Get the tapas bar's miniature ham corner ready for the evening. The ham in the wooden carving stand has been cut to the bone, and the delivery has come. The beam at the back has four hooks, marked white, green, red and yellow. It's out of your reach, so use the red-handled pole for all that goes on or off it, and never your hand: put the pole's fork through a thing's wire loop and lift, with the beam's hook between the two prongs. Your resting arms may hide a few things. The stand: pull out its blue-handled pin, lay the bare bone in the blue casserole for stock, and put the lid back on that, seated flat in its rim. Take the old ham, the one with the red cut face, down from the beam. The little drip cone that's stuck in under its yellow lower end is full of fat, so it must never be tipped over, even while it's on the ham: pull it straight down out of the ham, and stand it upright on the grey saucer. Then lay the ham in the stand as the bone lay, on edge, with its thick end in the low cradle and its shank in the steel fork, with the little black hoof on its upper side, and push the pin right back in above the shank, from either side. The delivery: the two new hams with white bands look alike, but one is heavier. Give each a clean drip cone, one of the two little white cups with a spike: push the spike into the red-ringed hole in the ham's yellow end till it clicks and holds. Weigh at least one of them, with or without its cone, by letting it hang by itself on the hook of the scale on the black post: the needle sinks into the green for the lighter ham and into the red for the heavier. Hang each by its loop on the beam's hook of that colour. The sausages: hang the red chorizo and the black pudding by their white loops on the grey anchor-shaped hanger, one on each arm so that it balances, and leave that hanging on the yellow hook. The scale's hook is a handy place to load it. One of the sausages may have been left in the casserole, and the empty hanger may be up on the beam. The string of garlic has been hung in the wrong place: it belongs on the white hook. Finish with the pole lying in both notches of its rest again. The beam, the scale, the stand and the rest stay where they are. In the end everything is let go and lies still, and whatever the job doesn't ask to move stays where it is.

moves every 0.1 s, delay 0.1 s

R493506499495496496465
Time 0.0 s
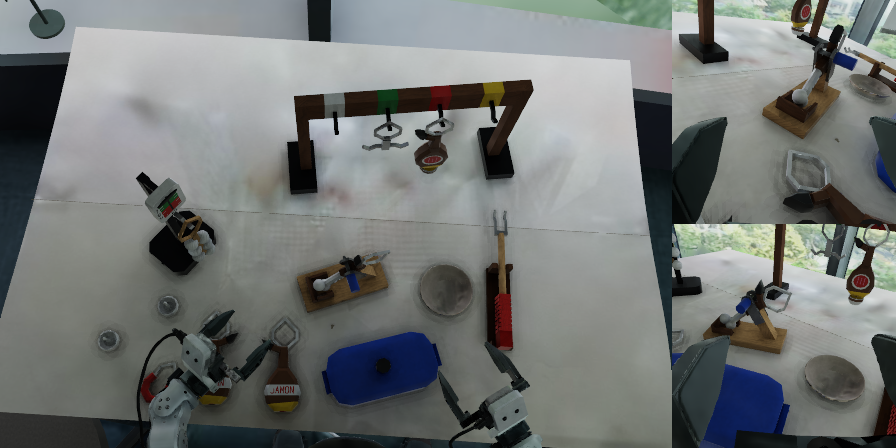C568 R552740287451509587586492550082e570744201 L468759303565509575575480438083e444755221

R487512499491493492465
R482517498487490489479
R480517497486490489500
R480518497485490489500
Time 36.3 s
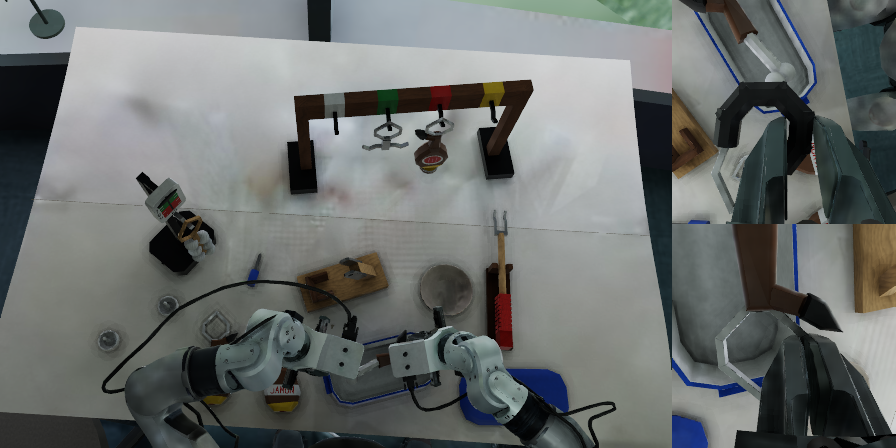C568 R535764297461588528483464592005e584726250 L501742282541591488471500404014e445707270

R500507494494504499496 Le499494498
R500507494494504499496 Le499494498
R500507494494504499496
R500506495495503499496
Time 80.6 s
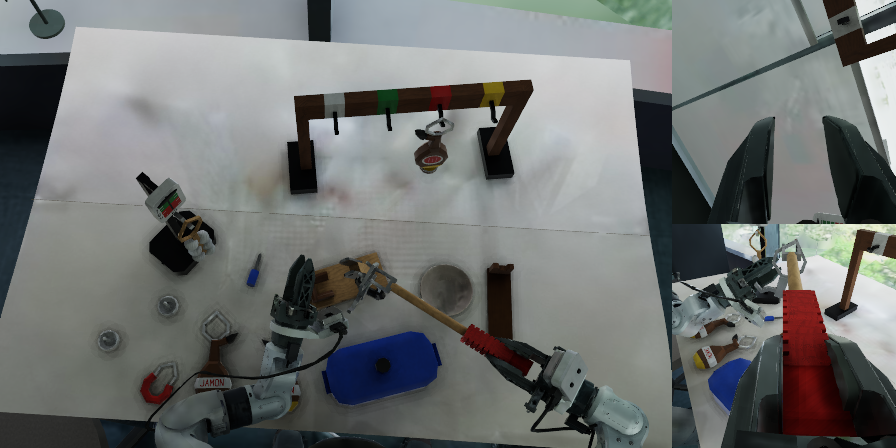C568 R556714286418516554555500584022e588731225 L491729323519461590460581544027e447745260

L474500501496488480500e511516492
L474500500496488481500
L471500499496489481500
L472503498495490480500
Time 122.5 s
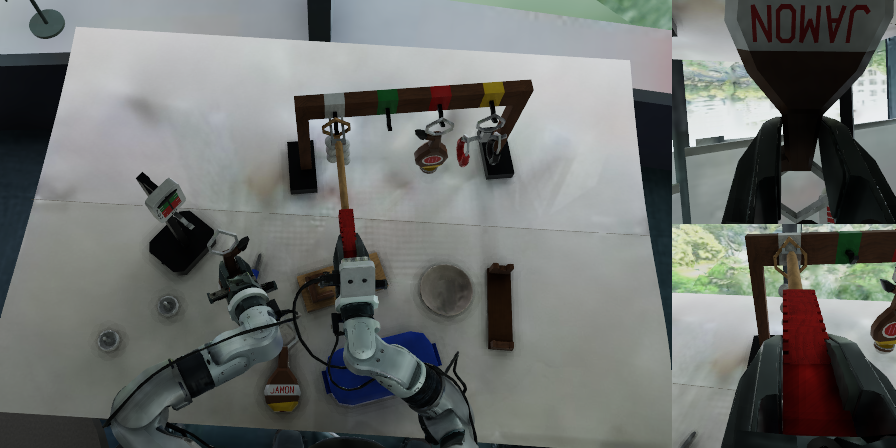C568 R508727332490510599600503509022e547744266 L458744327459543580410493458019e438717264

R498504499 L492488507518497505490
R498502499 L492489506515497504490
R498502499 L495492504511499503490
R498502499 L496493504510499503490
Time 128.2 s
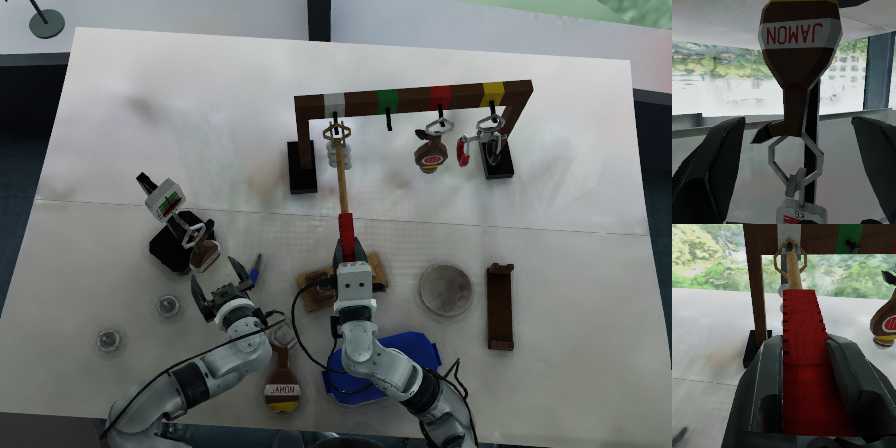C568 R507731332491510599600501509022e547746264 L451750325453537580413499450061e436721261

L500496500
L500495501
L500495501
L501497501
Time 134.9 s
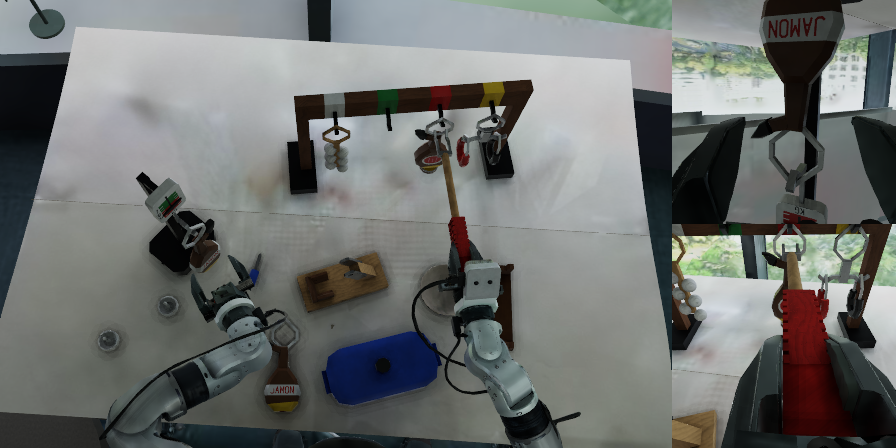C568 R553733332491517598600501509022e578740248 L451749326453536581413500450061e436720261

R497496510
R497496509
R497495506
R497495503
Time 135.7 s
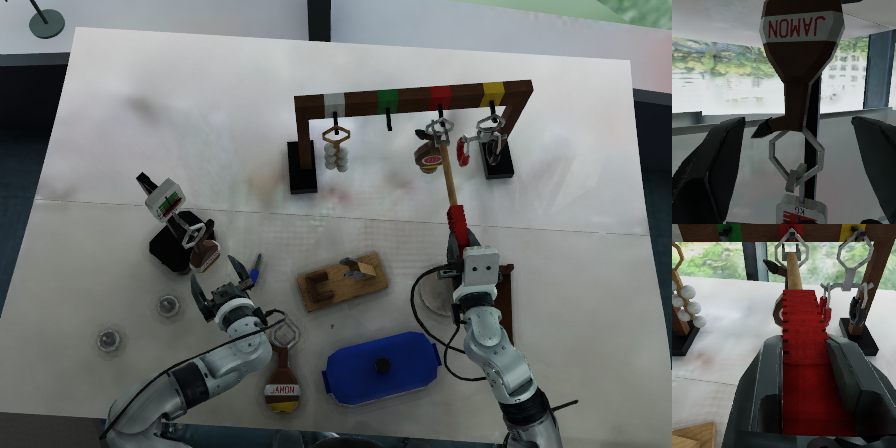C568 R552730336491518598600500510022e577738252 L451749326453536581413500450061e436720261

R499490500
R498490500
R498487500
R498485499
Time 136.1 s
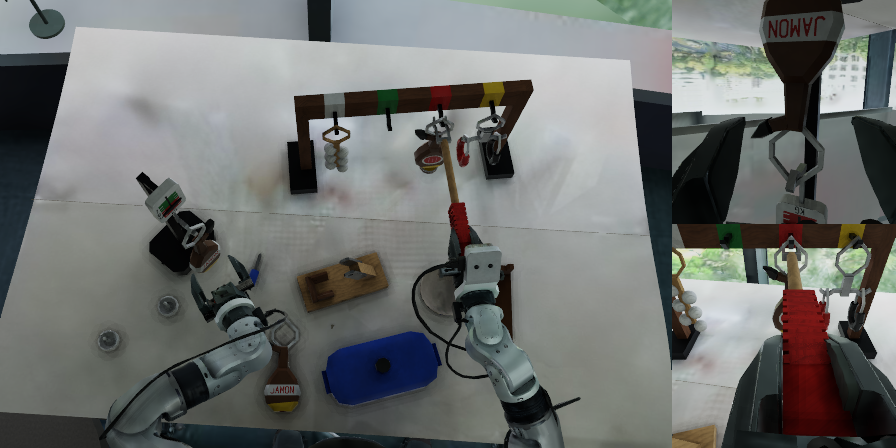C568 R552728336491518598600500509022e577737253 L451749326453536581413500450061e436720261

R498487499
R498489500
R498490500503500500490
R498490501504500500490
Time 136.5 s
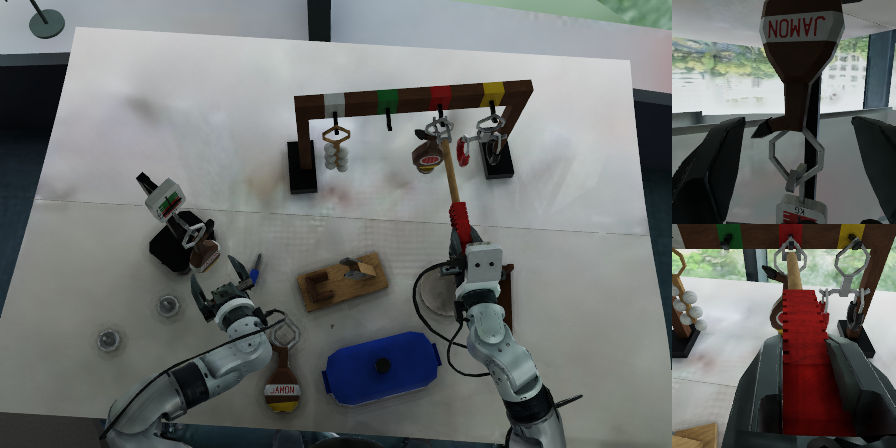C568 R552727336491520598600500509022e577735254 L451749326453536581413500450061e436720261

R498491501503500500490
R497491500503499501490
R498492500
R499495500
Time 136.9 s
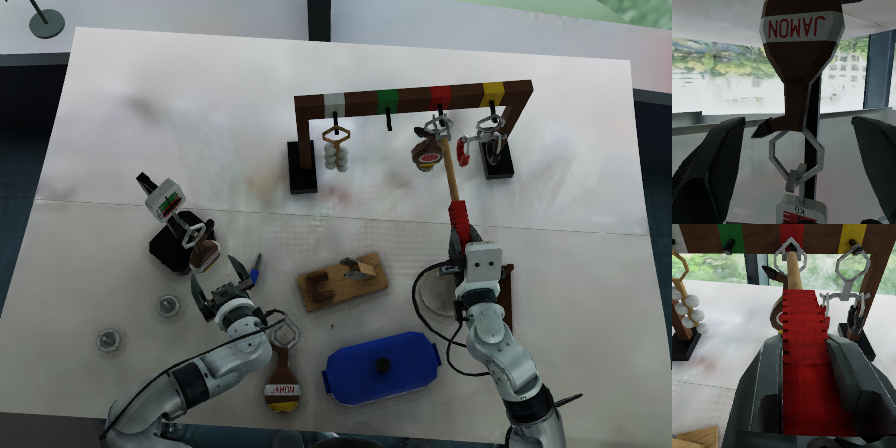C568 R552726336490519598600500510022e577735254 L451749326453536581413500450061e436720261

R500497500
R500498500
hold
hold
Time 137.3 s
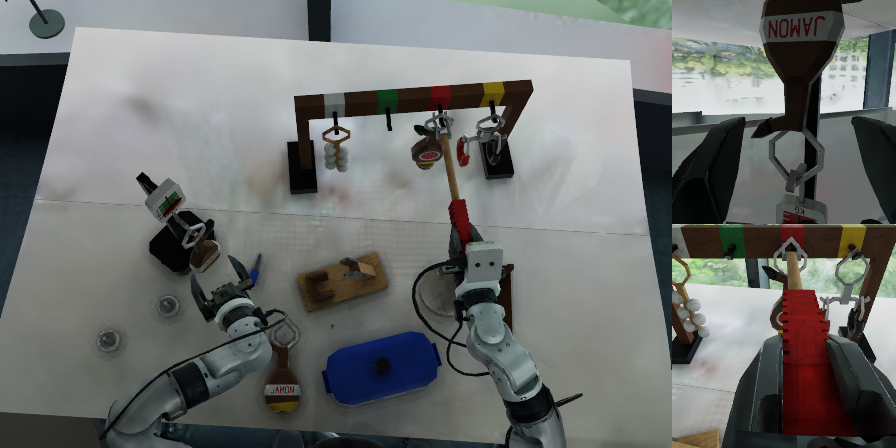C568 R552725336490517598600500510022e577735254 L451749326453536581413500450061e436720261

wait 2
R500497496501501499490 L503502501499498492493
R501495491 L507503501498497485493
R502497485 L509504502497496479500
R504502481 L510504503497496478500
R503504475 L511504504497495477500
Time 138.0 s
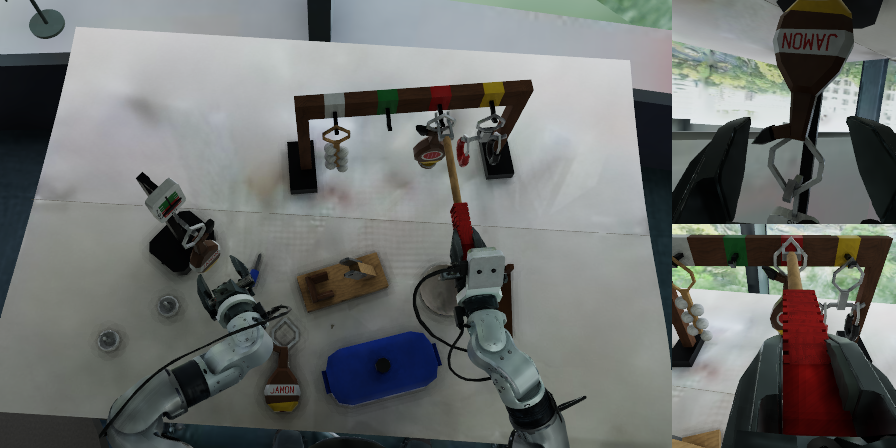C568 R552723332491515598600500509022e578735252 L453750326458546578416513447055e436720262

R503503471 L511504504498495477500
R496504475499496500490 L510503504498495477500
R490505482500492500490 L510503503497495477500
R487507487499489500490 L510505502496495477500
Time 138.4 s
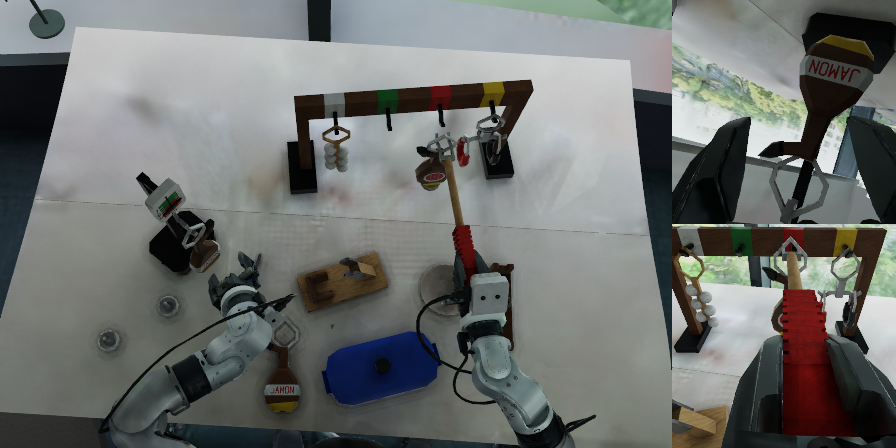C568 R552723323489516598599500512022e581737246 L458751327468559574425533442055e437721263

R486508489499489499490 L510505502497495477500
R488507490500489499490 L509505503497494477500
R487508490500489499490 L510504503497494477500
R488509491499490499490 L510503503497495477500
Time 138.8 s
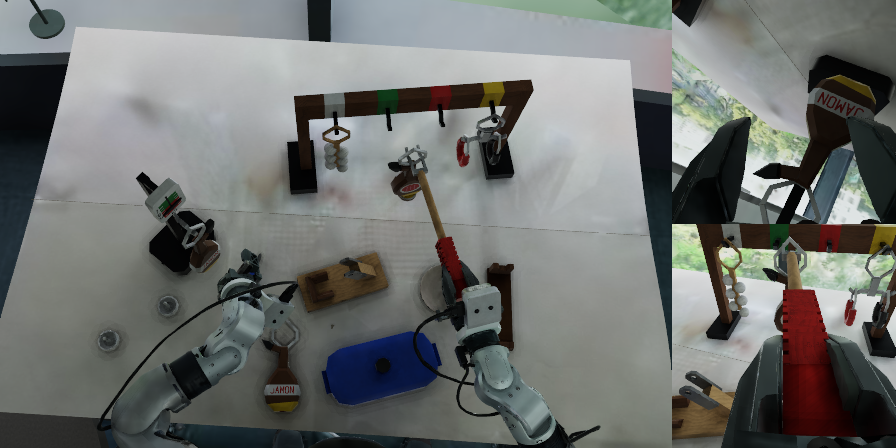C568 R546725319474516595597500526022e582737242 L462752328482569570440548436055e437722263

R488508491500490499490 L510503503497495477500
R488509490500490500490 L510503503497495476500
R488509490499489500490 L510503504497495476500
R488508490499489500490 L510502504497495477500
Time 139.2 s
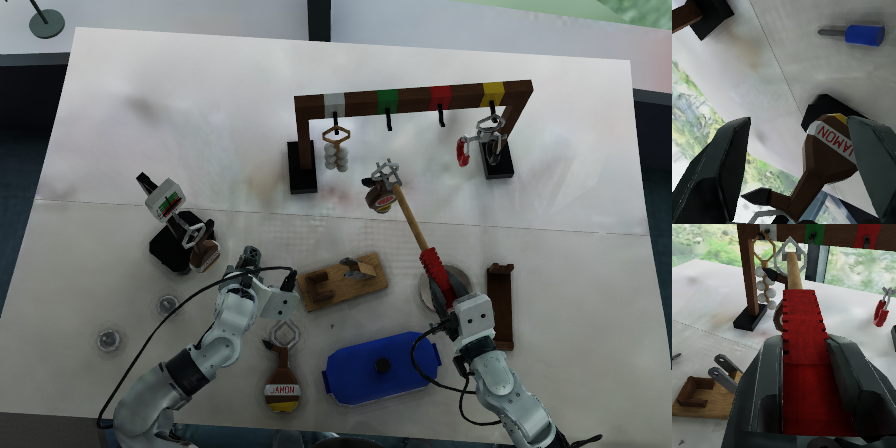C568 R541727316462516591592499539022e583738240 L465753329498576565459559430055e437724263

R488509490499489499490 L511501504497495477500
R488510490499490499490 L511501503497495477500
R487510490499490500490 L510501503497495476500
R486512490499489500490 L510501504498495476500
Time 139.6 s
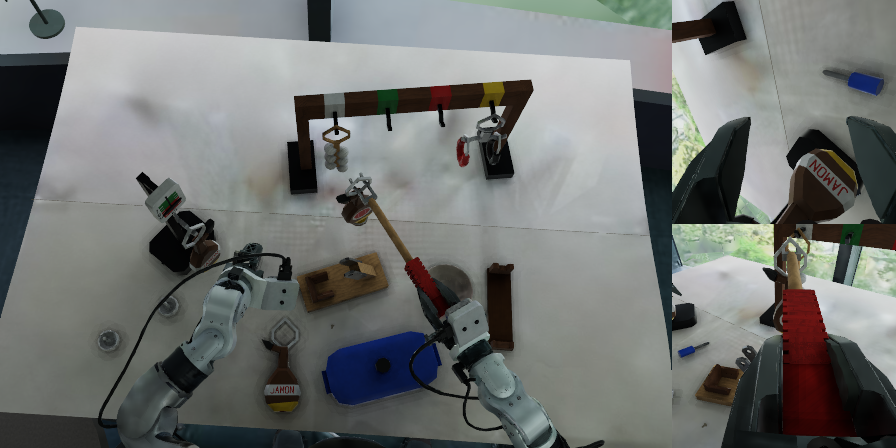C568 R536728312449515585586499551022e583738238 L469754330515577562480564425055e438726262

R486513489498489500490 L510500504498495477500
R487512490498489500490 L511500504498495477500
R488512490497490500490 L511500503498496477500
R493511494497494500490 L511500503498496477500
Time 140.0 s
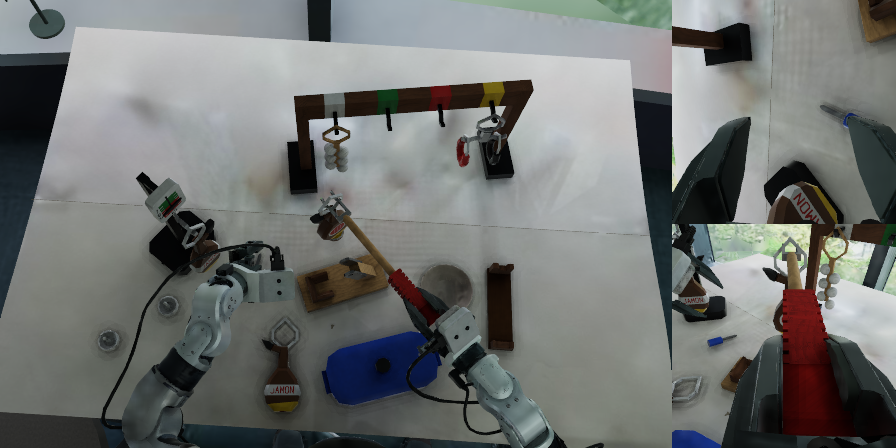C568 R530730308438515577577498563022e583738237 L472755331531573561503563422055e438730262

R498509498497498500490 L511498504498496477500
R501508500 L511498504498496477500
R502508500 L510499504498496476500
R502507500 L510499503498496476500
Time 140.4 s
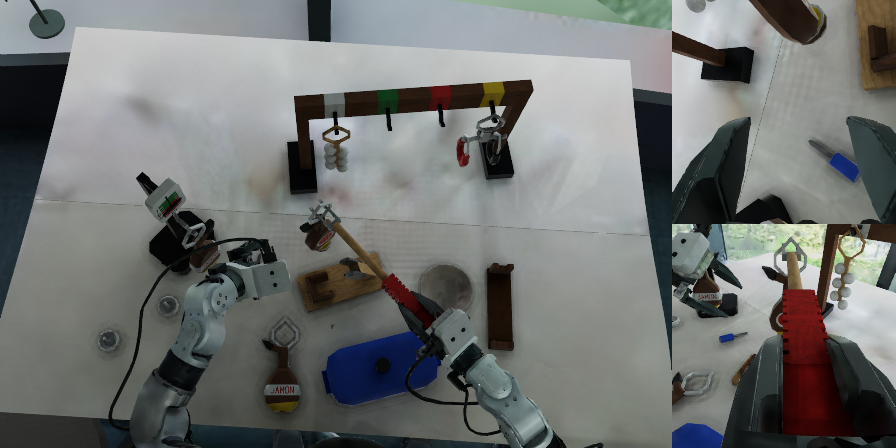C568 R529730307435515574575498566022e583738237 L476756332546565560524556421055e440735261

R501507500 L511498503498496477500
R501506501 L511497503498496477500
R501504500 L511498503498496477500
R501502500 L510498503498496477500
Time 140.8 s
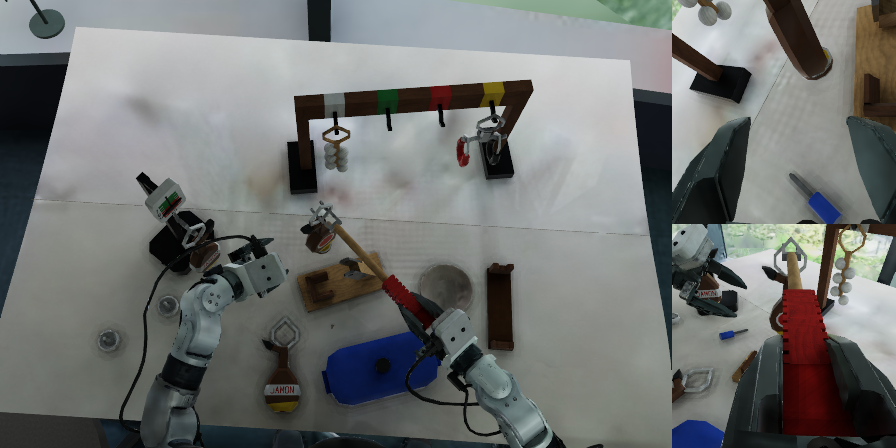C568 R529732307435517574575499566022e583738237 L480757333559553560542543420055e442740260

L510498503498496477500
L510498503498496477500
L510498503498496477500
L506498501499498485500
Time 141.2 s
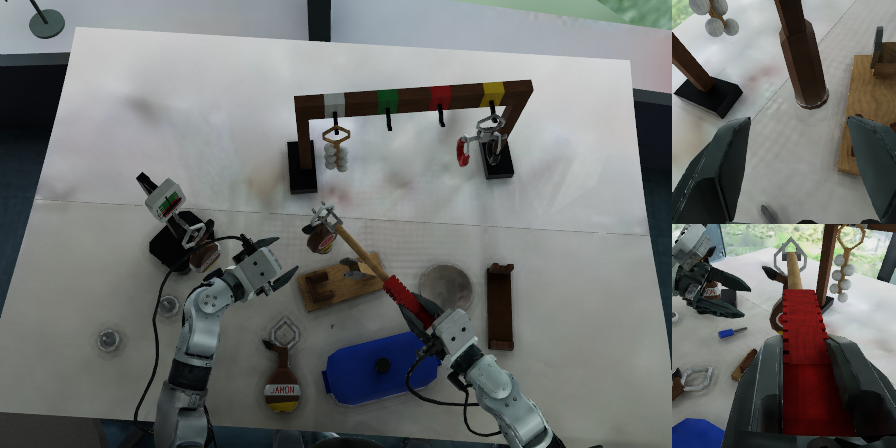C568 R530732307435517574575499566022e583739236 L483757335568539562557526422055e445744259

L506498501499498486500
L508498501499498484500
L508499501499498485500
L507498501500498485500
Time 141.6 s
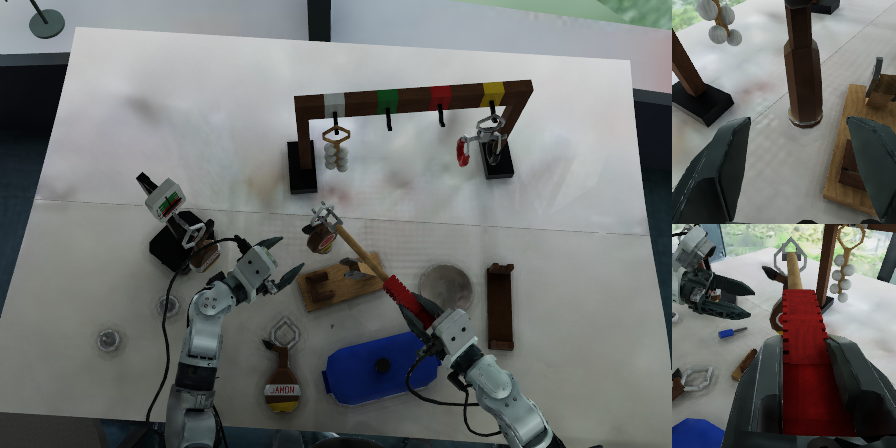C568 R530732307435517574575500566022e583739236 L485757335571528564564512424055e448748259

L508498501499498484500
L507498500500499488500
L504498499500500494500
L503498498
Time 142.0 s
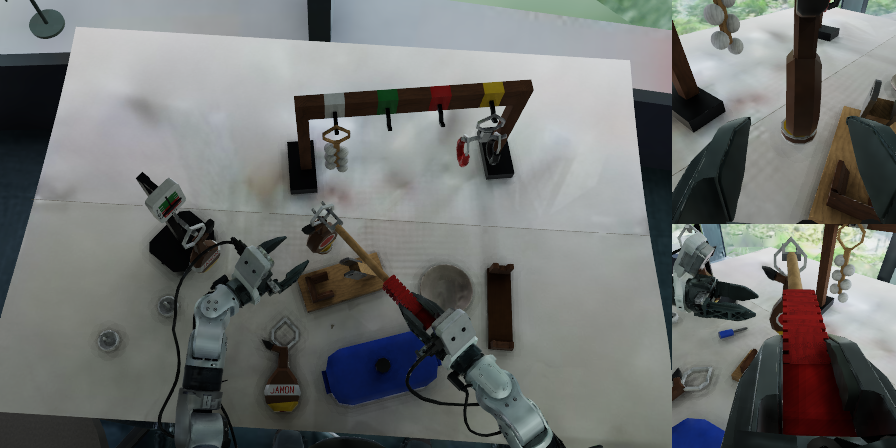C568 R529732307435517574575500566022e583739236 L486757336573518566567501426055e451750258

L504498498
L504498498
L504499498
L504499498
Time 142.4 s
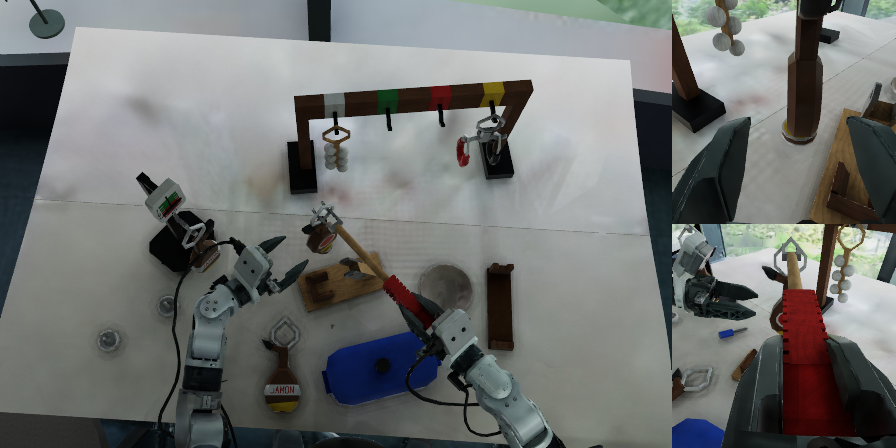C568 R529732307435517574575499566022e583739236 L486757336573517566567500426055e451750258

L503500498
L503500498
L502499499
hold
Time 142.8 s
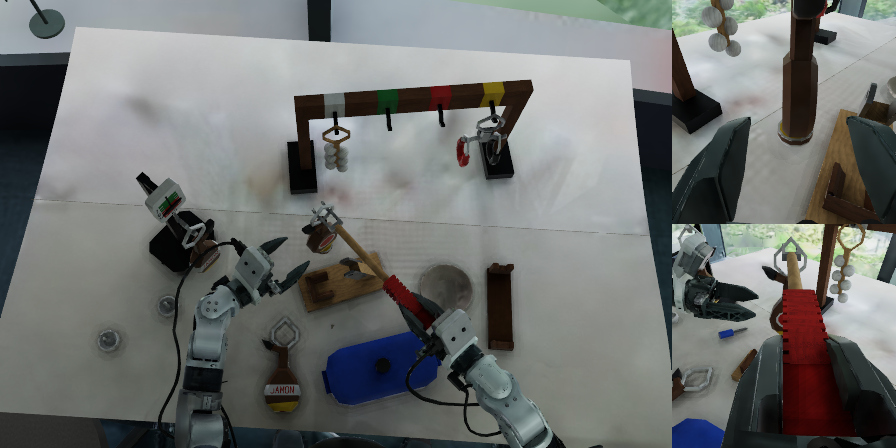C568 R529732307435517574575499566022e583739236 L487757336573517566567500426055e451750258

hold
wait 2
L506504506
L513508512498500501500
L516511516
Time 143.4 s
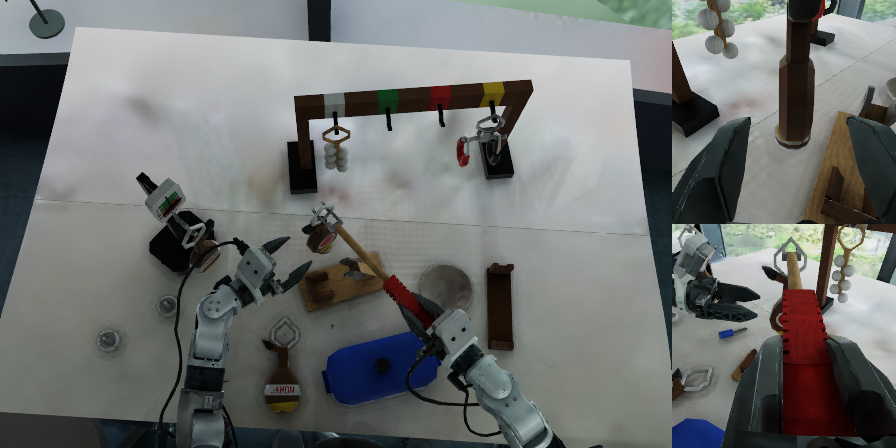C568 R529732307435517574575499566022e583739236 L489757337574517565566500425055e452750259

L515511515
L509509509
L508506508
L508503509
